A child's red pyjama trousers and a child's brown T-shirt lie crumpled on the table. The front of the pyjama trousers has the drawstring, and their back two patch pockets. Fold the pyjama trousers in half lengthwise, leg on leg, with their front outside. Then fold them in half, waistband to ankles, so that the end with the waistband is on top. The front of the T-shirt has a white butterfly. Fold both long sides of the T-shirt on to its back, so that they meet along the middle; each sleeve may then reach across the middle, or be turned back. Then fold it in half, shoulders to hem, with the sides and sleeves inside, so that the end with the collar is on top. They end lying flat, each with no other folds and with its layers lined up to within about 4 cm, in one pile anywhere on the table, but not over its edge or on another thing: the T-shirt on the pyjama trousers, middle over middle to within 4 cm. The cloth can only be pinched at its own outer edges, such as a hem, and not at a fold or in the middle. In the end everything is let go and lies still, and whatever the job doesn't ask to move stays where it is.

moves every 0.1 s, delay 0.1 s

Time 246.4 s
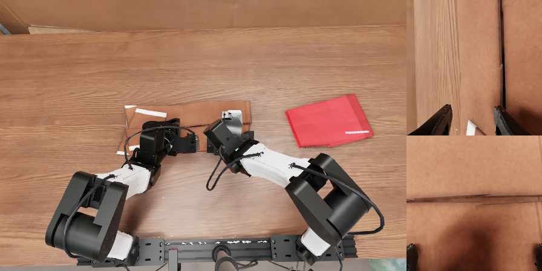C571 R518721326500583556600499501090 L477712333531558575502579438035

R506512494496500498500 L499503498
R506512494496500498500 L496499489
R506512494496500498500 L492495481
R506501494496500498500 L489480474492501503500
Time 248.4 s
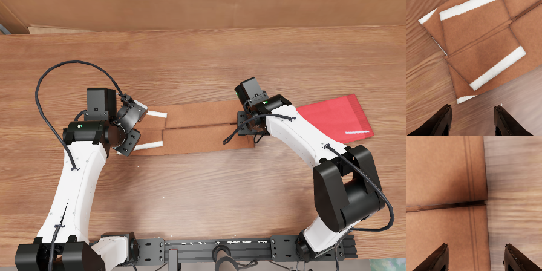C571 R534711331500597524600499501041 L442690315502595530592510461035

R498499500 L461494492491453493500
L461494491491453494500
L462493490491453494500
L473496494494466497500
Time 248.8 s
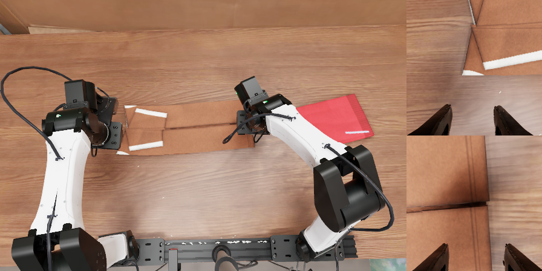C571 R534711331500597524600500501041 L431687312499598518600499507035

L483499497497480500500
L490501498498490501500
L491502497498495502500
L491502498498496502500
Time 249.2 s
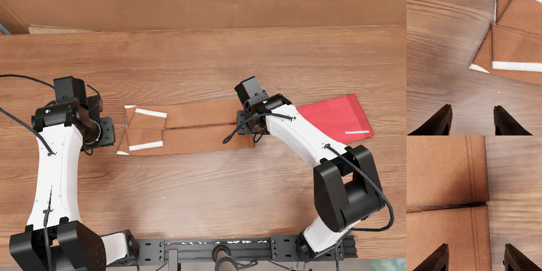C571 R534711331500597524600500501041 L429687312499599517598498522035

L491502497498497502500
L493501498498498502500
L495500499
L497500500
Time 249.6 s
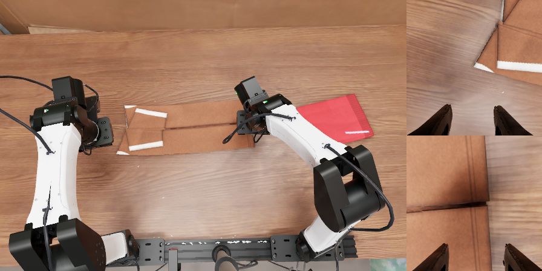C571 R534711331500597524600500501041 L427687312497599516597499524035

hold
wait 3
R501505501
R503511503
R504520504
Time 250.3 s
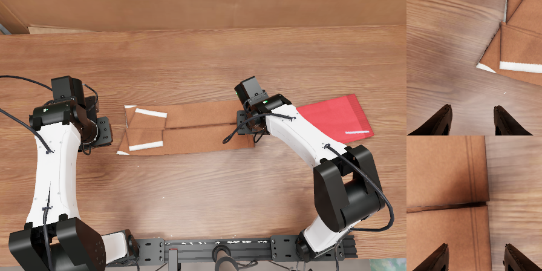C571 R534711332500597526600500501041 L427687312496599515597500525035

R506529502
R509532497496499498500
R512532493495500497500
R510525493496500498500
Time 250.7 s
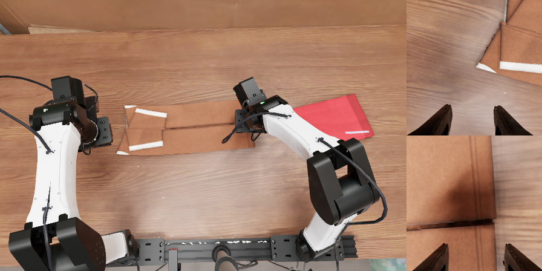C571 R533717334499596527600500501041 L427687312496599515597500525035

R509520492497500498500
R508518492497500499500
R508518492497500499500
R509516492496500498460
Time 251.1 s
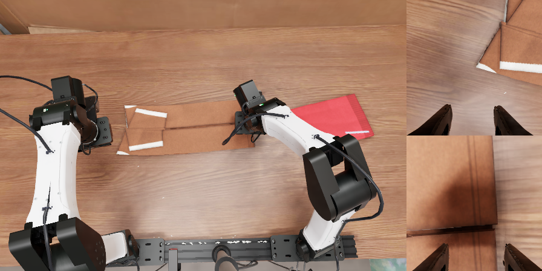C571 R533720335499596527600501501041 L427687312496599515597500525035

R509514491496500498460
R508512492497500498484
R508511492497500499488
R508511492497500499488
